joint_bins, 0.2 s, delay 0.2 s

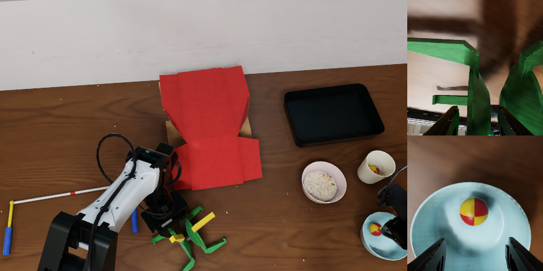R joints -50 96 66 -58 -12 -80, 212 -458 85, 18 10 -98, 48 -88 0, 46. L joints -26 116 81 -74 24 -52, 248 65 63, -42 -25 -87, 53 -85 -1, 29. Camera 69 3 896, 47 -3 -88, -8 -100 -1

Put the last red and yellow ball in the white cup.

129 129 121 137 129 137 129 128 128 128 128 128 128 83
